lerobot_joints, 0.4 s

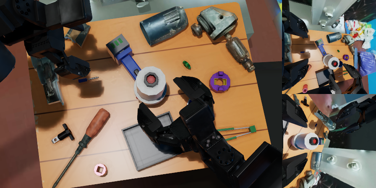R joints 6 -32 35 -130 -23 40 -8, 376 7 142, 66 57 -50, 65 -76 0, 82. L joints -53 56 -58 -115 23 59 -52, 447 162 189, 11 -44 -89, -97 -23 -1, 72. Camera 192 28 1016, 19 1 -98, 7 -100 0
{"right_j1.pos": 5.7, "right_j2.pos": -32.2, "right_j3.pos": 35.1, "right_j4.pos": -130.3, "right_j5.pos": -23.4, "right_j6.pos": 40.0, "right_j7.pos": -8.3, "right_grip.pos": 100, "left_j1.pos": -53.4, "left_j2.pos": 55.5, "left_j3.pos": -58.1, "left_j4.pos": -115.2, "left_j5.pos": 22.7, "left_j6.pos": 58.6, "left_j7.pos": -52.2, "left_grip.pos": 87}

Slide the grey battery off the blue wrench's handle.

{"right_j1.pos": 5.6, "right_j2.pos": -32.2, "right_j3.pos": 35.1, "right_j4.pos": -130.2, "right_j5.pos": -23.3, "right_j6.pos": 40.0, "right_j7.pos": -8.3, "right_grip.pos": 100, "left_j1.pos": -64.0, "left_j2.pos": 47.5, "left_j3.pos": -73.2, "left_j4.pos": -102.9, "left_j5.pos": 8.1, "left_j6.pos": 45.1, "left_j7.pos": -66.4, "left_grip.pos": 78}
